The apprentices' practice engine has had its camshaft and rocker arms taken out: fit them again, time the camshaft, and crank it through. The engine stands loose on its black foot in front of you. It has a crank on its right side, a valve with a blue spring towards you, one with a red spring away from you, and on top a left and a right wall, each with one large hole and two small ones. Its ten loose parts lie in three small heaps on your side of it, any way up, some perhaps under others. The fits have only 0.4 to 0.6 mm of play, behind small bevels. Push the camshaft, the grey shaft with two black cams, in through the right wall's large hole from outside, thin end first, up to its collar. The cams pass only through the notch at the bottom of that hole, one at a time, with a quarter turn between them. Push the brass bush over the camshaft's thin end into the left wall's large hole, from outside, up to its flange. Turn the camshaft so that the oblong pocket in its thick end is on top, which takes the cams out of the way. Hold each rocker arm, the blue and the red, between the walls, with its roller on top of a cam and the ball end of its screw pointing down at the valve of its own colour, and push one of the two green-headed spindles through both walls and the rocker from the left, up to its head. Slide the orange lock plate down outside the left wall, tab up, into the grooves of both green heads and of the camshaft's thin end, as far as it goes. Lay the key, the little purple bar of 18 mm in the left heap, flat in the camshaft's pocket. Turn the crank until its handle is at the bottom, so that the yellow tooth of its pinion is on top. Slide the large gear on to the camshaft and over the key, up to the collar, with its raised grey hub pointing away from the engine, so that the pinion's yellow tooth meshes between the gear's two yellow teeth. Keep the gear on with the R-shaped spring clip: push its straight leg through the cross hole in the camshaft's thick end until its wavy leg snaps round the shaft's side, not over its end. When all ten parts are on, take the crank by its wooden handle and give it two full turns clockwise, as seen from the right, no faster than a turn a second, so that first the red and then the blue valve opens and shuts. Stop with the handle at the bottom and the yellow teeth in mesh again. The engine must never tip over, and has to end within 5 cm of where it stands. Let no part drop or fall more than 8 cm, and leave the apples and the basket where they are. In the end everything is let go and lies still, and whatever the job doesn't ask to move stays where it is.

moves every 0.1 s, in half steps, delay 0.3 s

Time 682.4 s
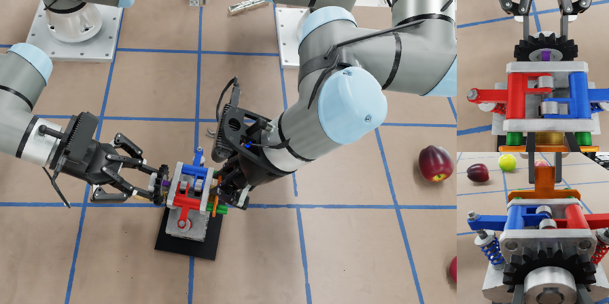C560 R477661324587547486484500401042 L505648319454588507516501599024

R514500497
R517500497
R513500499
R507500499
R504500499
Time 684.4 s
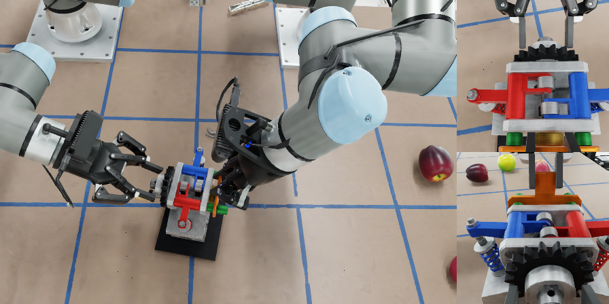C560 R478660324587547485484499401052 L505648319454588507516501599024

R491456542469470514500
R536454565447450521500
R571454584430432526500
R605454604415416530500
R623456617405404531500
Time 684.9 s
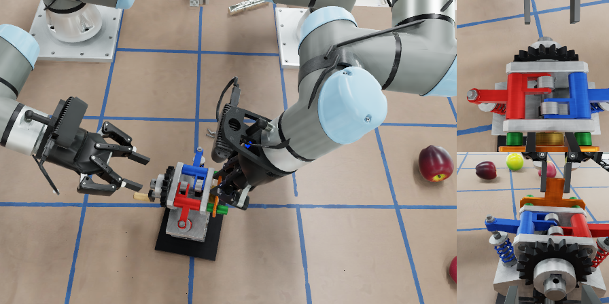C560 R473655327586549488490492401052 L505648319454588507516501599024

R631454629399396531500
R633452636396392529500
R627450641396388526500
R620448646396384523500
R613446650398382519500
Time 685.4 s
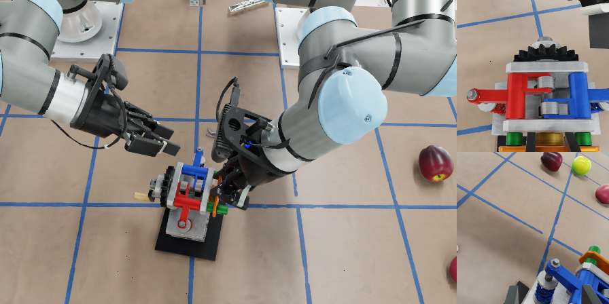C560 R488648343580560501535453419052 L505648319454588507516501599024

R604444653401380516500
R594442657401378513500
R586440659402376512500
R577442659407374510500
R569444659408374512500
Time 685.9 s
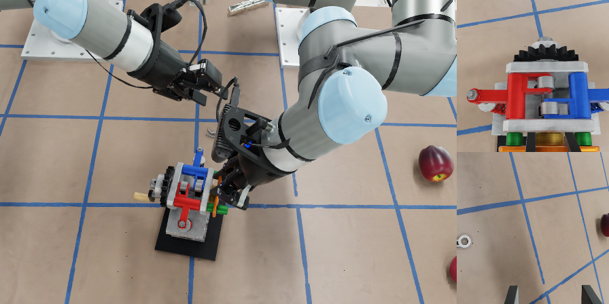C560 R506641365569572510573433486052 L505648319454588507516501599024

R558470639418372522500
R548496621425370532500
R533556560450388555500
R518610504471408573500
R506654460485428590500
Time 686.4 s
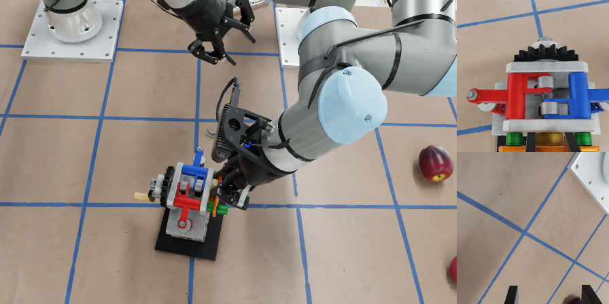C560 R518633388554583514560450563052 L505648319454588507516501599024

R497680431492442600500
R494694419493446607500
R491698414493446610500
R490688421492448600500
R488676431493448590500
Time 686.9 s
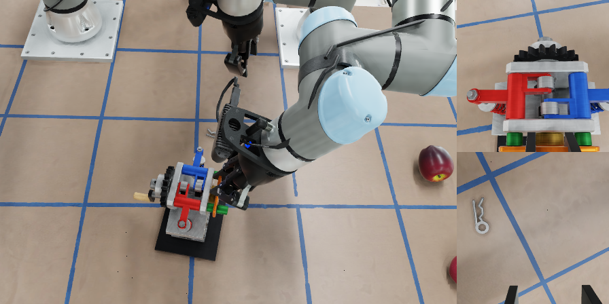C560 R521649389512598516535481592052 L505648319454588507516501599024

R484650449494458568500
R481626463495468549500
R482592479497480531500
R483564488498488518500
R484544496501494510500
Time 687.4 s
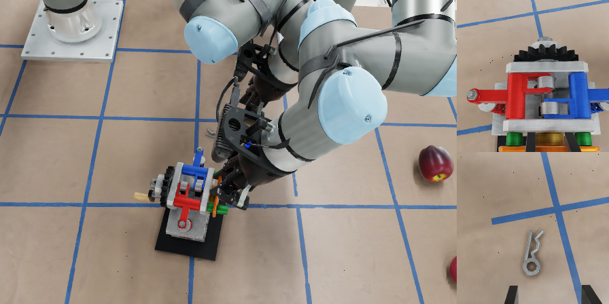C560 R519677378460591508515498599052 L505648319454588507516501599024

R487534498
R484528501
R484526501
R487520501
R490514501
